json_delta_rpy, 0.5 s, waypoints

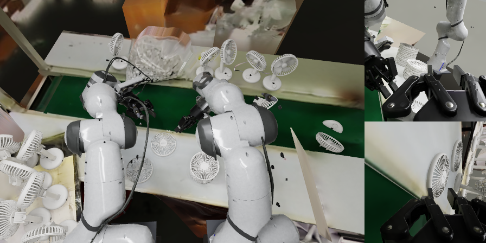R 506 2 51, -44 71 -55, -31 45 84, 34. L 506 131 203, -68 -73 5, -66 65 37, 45. Camera 26 -1 1052, 47 -1 -88, -3 -100 0

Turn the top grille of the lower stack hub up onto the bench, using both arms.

{"right": {"position": {"x": 31.2, "y": -55.5, "z": 38.8}, "rotation": {"roll": -0.6, "pitch": 0.9, "yaw": 1.3}, "grip": 0.38}, "left": {"position": {"x": -0.1, "y": 0.1, "z": 0.1}, "rotation": {"roll": 0.4, "pitch": 0.0, "yaw": 0.0}}}
